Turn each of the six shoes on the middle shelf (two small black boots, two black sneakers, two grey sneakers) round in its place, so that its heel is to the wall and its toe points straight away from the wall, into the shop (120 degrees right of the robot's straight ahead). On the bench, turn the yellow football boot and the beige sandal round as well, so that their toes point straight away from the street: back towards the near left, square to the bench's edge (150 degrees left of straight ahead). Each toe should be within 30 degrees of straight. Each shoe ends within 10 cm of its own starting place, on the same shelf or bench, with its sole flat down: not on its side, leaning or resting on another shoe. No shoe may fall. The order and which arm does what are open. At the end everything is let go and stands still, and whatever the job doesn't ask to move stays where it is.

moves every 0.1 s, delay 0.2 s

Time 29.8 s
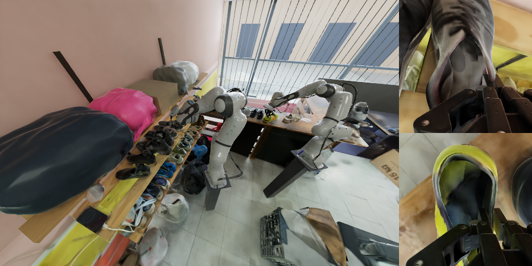C544 R729729570500600499450501586014e767600476 L440683478452582532520475595006e544579389

R523402511501469500487 L580490494497511478495
R531420515501453500490 L582490492498512478495
R535439518500442500490 L583492490498512479495
R534459519500436501490 L585492486499511480495
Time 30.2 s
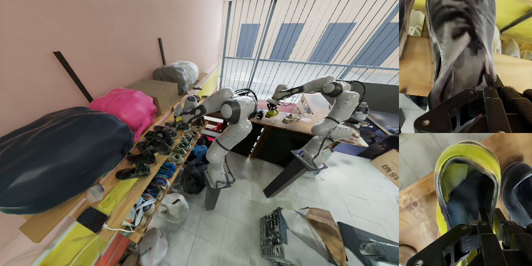C544 R731706570500600499434501575013e766593467 L460683473472592528521477595005e551580376

R531471520499433501490 L586490484499510482495e520516443
R529477520500431502490 L588478482500507484495e526524436
R527478521500430501490 L589467482501504486495
R526480522500430501490 L570458497501482486495
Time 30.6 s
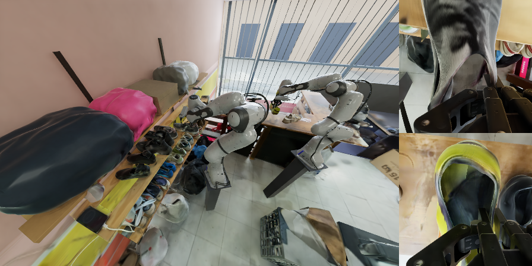C544 R739697572501600499402501521013e769590463 L483683466493597524524479595005e559583363

R526481524501430501490 L549453513500461486495
R526483525501430501490 L520457528498446487495
R527484525501430501490 L501463539496439488495
R528484525501430501490 L486471543493436489495
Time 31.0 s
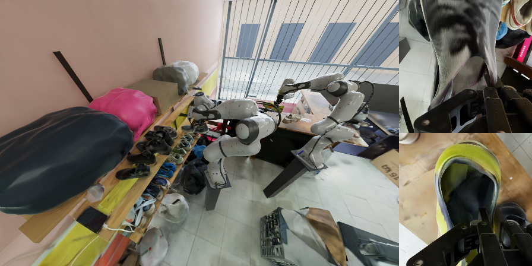C544 R745695574500600498413499451013e772591464 L502676461502598520501480598005e567590352

R528484525502430501490 L479477544492434490495
R529485526502430501490 L476482543491434492495
R529485526502430501490 L474485541491434494495
R530487526501430501490 L473486535491434498495
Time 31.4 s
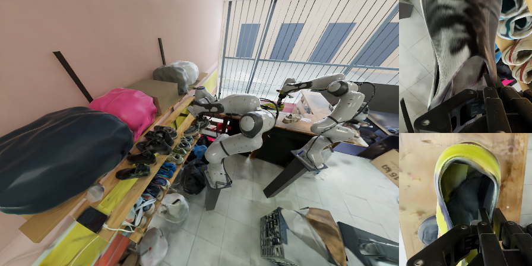C544 R752695576500600498467498406013e776592466 L499672465498599512439489578005e572589362

R530488526501430501490 L473487531491435501495
R532491527501430501490 L473487524493435505495
R534494528501430502490 L474488520495435508495
R535506528501433502490 L476487514498435511495
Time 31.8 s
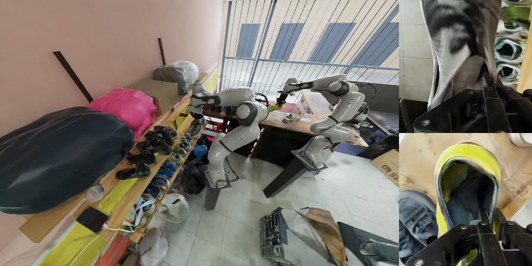C544 R758695579501600498539498408013e781595468 L490672469493600497402494521005e570587379

R536517528501435502490 L478487511500436514495
R528536525501454502490 L482485506505437518495
R520551522502472503490 L485483502508438522495
R512557521503487503490 L482481501513442527495
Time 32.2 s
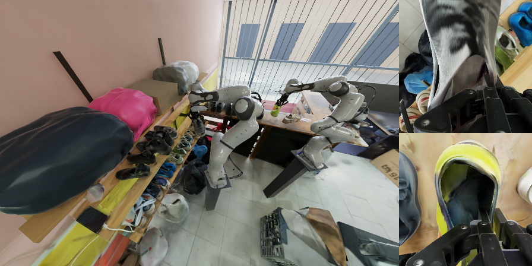C544 R766701582502600498588497453013e787599471 L482673467487598484412481455005e571588390

R509558519503494502490 L480482502517446531495
R510549518503497501490 L467486515519465531495
R510540517503499500490 L453490527519483530495
R510527518504500499490 L444492535517496525495
